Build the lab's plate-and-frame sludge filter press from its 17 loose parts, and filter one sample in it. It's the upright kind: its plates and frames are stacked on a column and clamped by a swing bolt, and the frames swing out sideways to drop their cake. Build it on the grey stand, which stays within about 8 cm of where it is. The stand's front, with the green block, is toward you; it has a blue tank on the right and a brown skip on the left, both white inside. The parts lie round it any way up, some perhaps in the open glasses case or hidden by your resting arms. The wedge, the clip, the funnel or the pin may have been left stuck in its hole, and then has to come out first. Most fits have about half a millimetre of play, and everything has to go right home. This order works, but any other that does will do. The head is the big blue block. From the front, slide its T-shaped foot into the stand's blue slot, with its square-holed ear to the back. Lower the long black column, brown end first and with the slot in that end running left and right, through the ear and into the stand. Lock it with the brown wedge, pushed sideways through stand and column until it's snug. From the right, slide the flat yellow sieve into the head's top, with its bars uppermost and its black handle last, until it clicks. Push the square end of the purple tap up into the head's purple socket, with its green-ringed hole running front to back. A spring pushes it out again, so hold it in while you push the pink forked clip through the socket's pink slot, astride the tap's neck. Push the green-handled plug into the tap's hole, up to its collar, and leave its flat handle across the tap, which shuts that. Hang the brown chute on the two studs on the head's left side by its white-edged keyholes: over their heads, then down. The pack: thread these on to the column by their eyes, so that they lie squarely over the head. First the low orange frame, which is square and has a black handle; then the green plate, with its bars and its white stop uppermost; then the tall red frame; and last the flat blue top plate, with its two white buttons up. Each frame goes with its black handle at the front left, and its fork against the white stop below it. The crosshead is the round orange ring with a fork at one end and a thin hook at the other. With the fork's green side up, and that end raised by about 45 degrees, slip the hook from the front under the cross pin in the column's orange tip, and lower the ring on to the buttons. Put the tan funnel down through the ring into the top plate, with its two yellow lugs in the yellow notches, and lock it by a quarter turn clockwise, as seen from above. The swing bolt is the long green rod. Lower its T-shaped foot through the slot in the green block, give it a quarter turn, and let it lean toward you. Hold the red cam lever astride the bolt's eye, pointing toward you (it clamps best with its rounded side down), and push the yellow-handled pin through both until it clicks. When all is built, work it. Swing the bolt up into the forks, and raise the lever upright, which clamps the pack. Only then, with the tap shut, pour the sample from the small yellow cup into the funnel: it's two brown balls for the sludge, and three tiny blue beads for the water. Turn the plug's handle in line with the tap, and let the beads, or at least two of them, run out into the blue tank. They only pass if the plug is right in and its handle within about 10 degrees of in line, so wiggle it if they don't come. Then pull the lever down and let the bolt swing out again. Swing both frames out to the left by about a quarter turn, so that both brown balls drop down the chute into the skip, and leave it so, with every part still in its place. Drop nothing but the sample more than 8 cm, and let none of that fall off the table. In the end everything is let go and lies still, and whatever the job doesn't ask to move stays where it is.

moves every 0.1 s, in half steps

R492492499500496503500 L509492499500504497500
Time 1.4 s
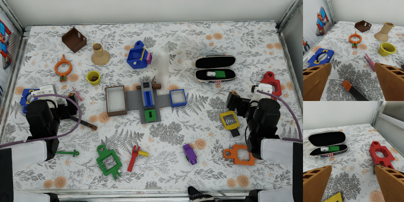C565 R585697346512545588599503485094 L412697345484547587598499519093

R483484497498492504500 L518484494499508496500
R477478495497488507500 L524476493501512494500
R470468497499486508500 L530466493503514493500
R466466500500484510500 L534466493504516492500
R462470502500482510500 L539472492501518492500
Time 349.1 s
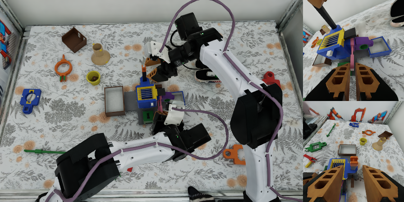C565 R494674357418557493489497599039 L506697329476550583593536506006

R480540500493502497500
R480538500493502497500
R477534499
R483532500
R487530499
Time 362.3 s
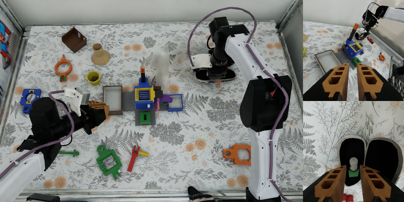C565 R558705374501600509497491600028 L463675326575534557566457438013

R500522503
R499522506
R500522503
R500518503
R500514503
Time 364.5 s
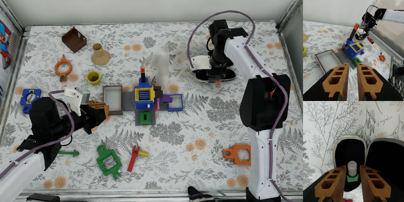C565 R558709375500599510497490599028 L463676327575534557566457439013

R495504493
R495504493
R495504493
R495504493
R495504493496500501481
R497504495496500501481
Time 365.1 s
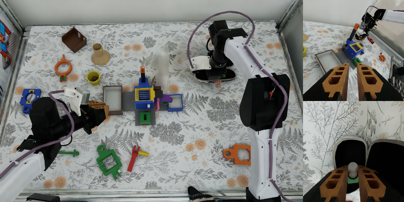C565 R558709375500600510497490599018 L463676327575534557566457439013

R498498497497500500490
R498498497497500500491
R498498497497500500491
R499488496
R501480494
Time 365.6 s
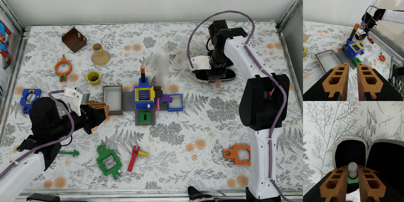C565 R558709374500600509497491600018 L463676327575534557566457439013

R501460492
R501440492
R502422496
R501410502507500500490
R501426504507500500490
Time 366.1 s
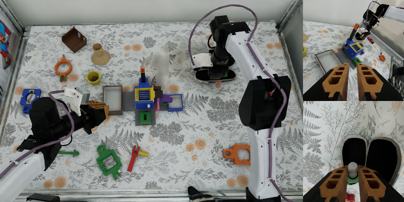C565 R558703372499600505497495600018 L463676327575534557566457439013

R501444504507500500490
R502458506509502499490
R501468509510502500490
R502468513512500499490
R502468513512500499490
R501468512512500499490
R502468513512500499490
R502470513510500500490
R502470513510500500490
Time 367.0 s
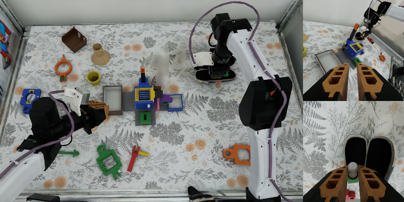C565 R558700371499600504497496600018 L463676327575534557566457439013

R501472512510500500490
R501474512510500500490
R500482510507500500490
R501496509
R500506507
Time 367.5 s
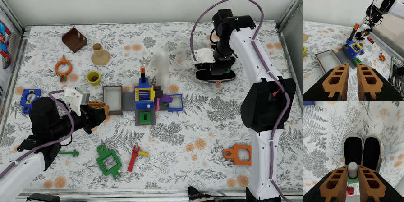C565 R558696372499600508497492600018 L463676327575534557566457439013

R502510506
R501510504
R502510503
R501512502
R502510499
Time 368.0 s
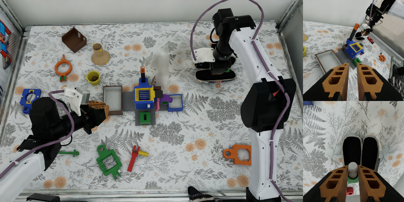C565 R558696373499600509497491600018 L463676327575534557566457439013

R502510499
R502510499
R502510499
R488500484493508505490 L504482475500492500518
R476490470488516511490 L508464453500486500518
R467480457484522516490 L511450433502482499510
R458468444479526522490 L518464426494476499500
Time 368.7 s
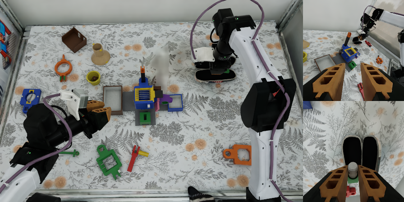C565 R558695373498600508502492600018 L465665322574528561567461437030

R448458434477528526490 L524496431483470500500
R442448429477528529490 L526512437477464502500
R451450439482520523490 L506528467479466505500
R452440436483522524490 L502520479483460504500
R451436432481524526490 L507504483489456505500
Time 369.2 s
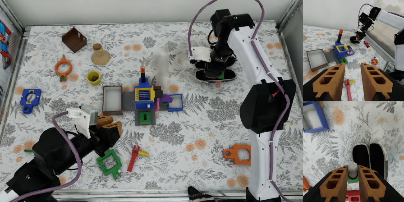C565 R552693367489599501516501599018 L474660308568531567572457446030

R445434424478526528490 L528480467494456502500
R456448431479520522490 L510470486500460500500
R452454426476520525490 L506466501502452499500
R451454424474522526490 L511476505500448500500
R448450417471526528490 L537476483498452501500
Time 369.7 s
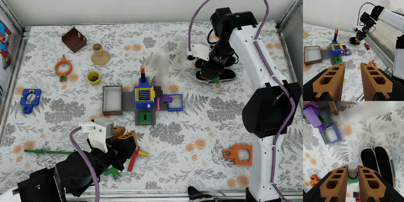C565 R545686360478597497530510595018 L486655299558533575580457458030

R454452429477520523490 L519482492502462499500
R456450431479520522490 L507480503503458498500
R457452433479520522490 L506482505503460498500
R456452428476522525490 L531476495503462498500
R453450428477522526490 L541480488503466498500
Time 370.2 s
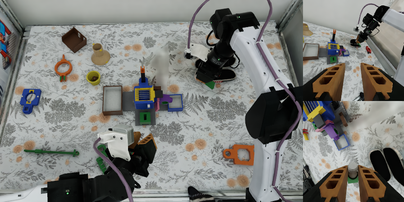C565 R540681355470595494539518590018 L495651296546534582585457470030

R450448427477522526490 L534492496503466500500
R452448429477522526490 L531496505503468500500
R450448433478522528490 L531502510504470502500
R451448434478522528490 L535506507503472505500
R443442427476528532490 L518508504503480505500
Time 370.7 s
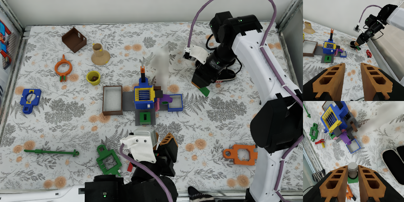C565 R534675346458590490548532581018 L507649295534533588587454484030

R434434422476532535490 L500508503505486507500
R441440434480528531490 L482508503505490507500
R436434438483530534490 L484506502506490508500
R434434439480532537490 L487508502506492508500
R443446445482526533490 L488506501506494508500
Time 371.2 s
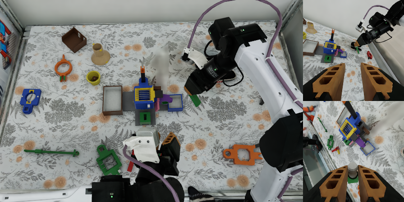C565 R526667335446583489557546568018 L507649295530533589588454487030

R439440443481528536490 L491508501505496507500
R435436441480532537490 L494508499503496508500
R444444446482526533490 L497510500502498506500
R444438449483526534490 L499510498
R447442454483526534490
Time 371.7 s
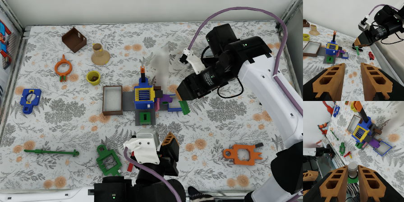C565 R518660326434575493561559553018 L506650295528532591589457488030

R451448452482524533490
R457454460487518529490
R460456467490514527490
R465462471490512524490
R467464472490510524490
